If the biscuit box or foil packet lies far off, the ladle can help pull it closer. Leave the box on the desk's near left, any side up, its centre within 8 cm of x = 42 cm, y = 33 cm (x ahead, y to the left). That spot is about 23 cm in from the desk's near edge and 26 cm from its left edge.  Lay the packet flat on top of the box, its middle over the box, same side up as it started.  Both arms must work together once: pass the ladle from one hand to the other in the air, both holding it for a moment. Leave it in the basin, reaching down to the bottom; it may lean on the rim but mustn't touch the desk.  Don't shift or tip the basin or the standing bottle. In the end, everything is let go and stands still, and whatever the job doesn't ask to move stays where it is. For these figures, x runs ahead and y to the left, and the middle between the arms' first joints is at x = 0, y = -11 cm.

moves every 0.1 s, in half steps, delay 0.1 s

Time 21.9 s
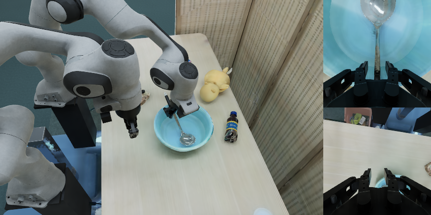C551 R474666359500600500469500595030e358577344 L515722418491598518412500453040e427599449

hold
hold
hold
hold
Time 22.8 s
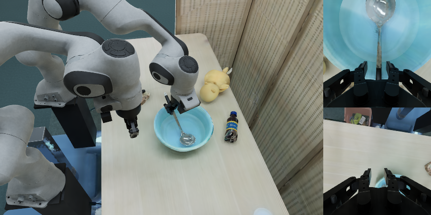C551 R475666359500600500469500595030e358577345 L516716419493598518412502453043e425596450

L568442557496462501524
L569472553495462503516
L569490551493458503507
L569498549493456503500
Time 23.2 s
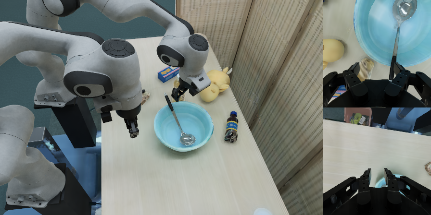C551 R475666359500600500469500595030e358577345 L525702429494598517420505440076e423594453

L561502540493462503500
L558502545493458503500
L553500551494454501500
L541502537493464503500
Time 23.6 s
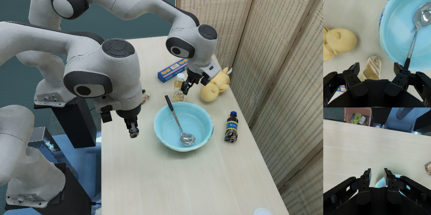C551 R475666359500600500469500595030e358577345 L533700439493599515434506425076e427598455

L535502546493460503500
L533502552494456501500
L529504563494450501500
L525504573492446499500
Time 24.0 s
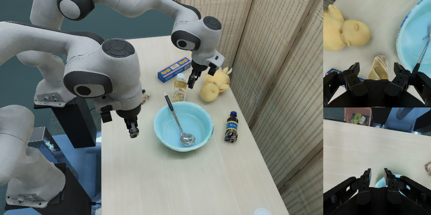C551 R475666359500600500469500595030e358577345 L539699450493599512453507412076e430600458

L521506576492444499500
L517508575492444499500
L513510573492444497500
L509512572493446495500
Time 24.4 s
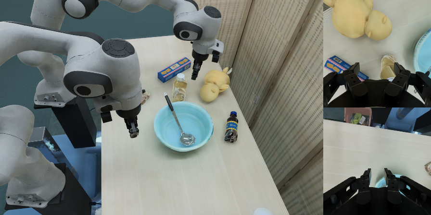C551 R475666359500600500469500595030e358577345 L540699465492599509479507403076e430600462

L503518571493446495500
L497524572493446495500
L485532571493446495500
L477536569493446493500
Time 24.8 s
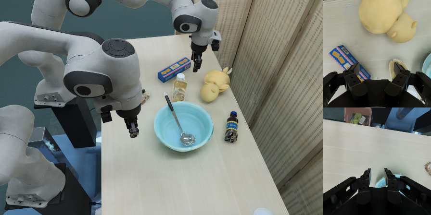C551 R475666359500600500469500595030e358577345 L540699477493600507503507400076e430600465

L479528545493460495500
L468528540493462495500
L462528539491462495500
L460526534493466495500
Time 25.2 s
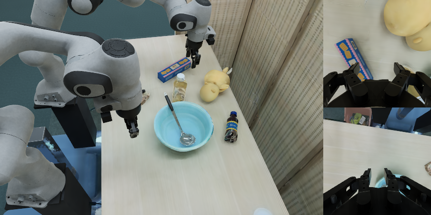C551 R475666359500600500469500595030e358577345 L537705490495600505528506404076e430599469

L452532539493466495500
L445538540493466495500
L444540538493466495500
L454532523492474497500
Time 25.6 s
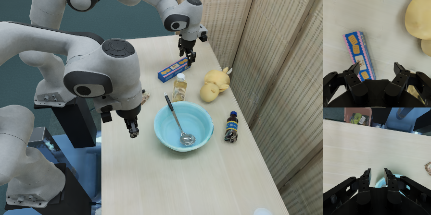C551 R475666359500600500469500595030e358577345 L531710499497600504544505410076e427597471

L459526518492478497500
L468522511495480495500
L472518508495482495500
L475516506495484495500
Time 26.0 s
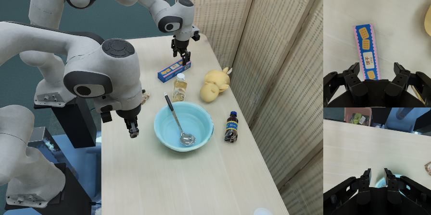C551 R475666359500600500469500595030e358577345 L524715505498600503553504416076e426595472

L479514505494486497500
L485510504494488497500
L490508500494488497500
L492508501494490497500
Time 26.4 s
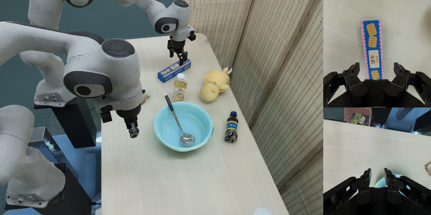C551 R475666359500600500469500595030e358577345 L520717507498600503558503419076e424595473

L492508499494490497500
L492508501494490497500
L496506497494492497500
L499502494494494497500
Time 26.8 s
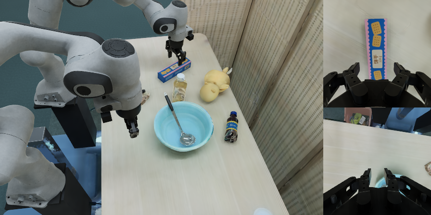C551 R475666359500600500469500595030e358577345 L519719508499600502561503421076e424594473

L503500490494496497500
L505498491
L506498489
L505498491
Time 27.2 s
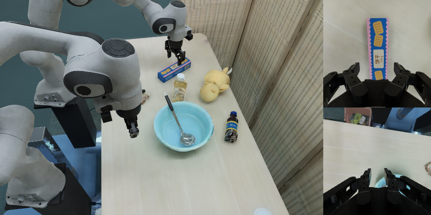C551 R475666359500600500469500595030e358577345 L518719509499600502562502422076e424594473

L505498491
L503500492
L503500494
L503500496
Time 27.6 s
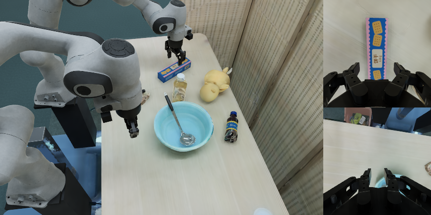C551 R475666359500600500469500595030e358577345 L518719508500600500564500423076e424594473

hold
hold
hold
hold
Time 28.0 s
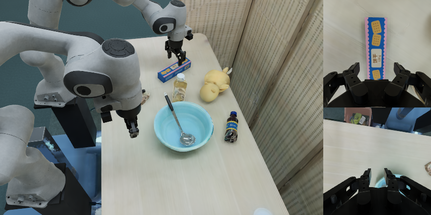C551 R475666359500600500469500595030e358577345 L518719508500600500563500423076e424594473

hold
L503528505
L507554509
L509574509
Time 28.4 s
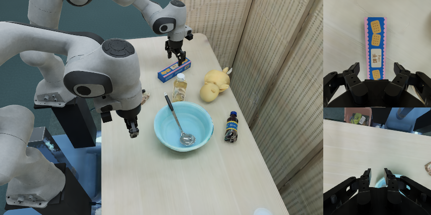C551 R475666359500600500469500595030e358577345 L519719508500600500563500422076e424594473

L509588509
L509582509
L509568507
L513544508
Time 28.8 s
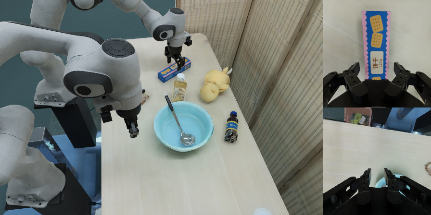C551 R475666359500600500469500595030e358577345 L518728508500600499563500422076e428598474

L515526508
L515514508
L515508508
L513510508502502500460
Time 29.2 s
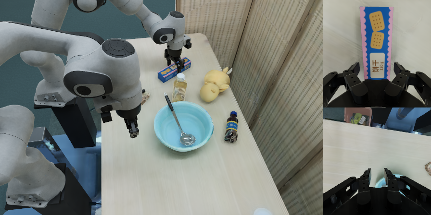C551 R475666359500600500469500595030e358577345 L518732508500600500563500422076e430600474

L513510506502502500460
L509512505502500500460
L507510505500500500460
L503506505500500500460
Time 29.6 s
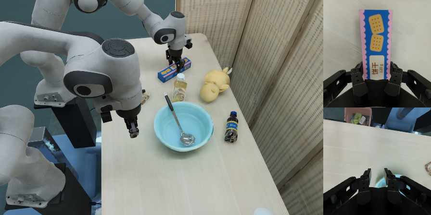C551 R475666359500600500469500595030e358577345 L519733508500600500563500422051e430601474

L502508502500500502460
L500508502500500502460
L498508502502500502460
L498508502
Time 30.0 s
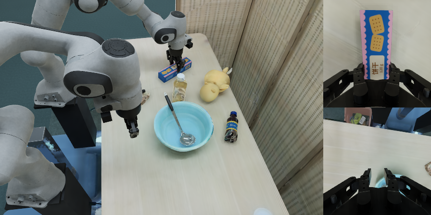C551 R475666359500600500469500595030e358577345 L520733509500600500563500422047e430601474

L498508502
L498508502
L498508502
L496476501
L493446503
L468432511502496502490
L438420519502492502490
L422420520502490502490
L396434521499488504490
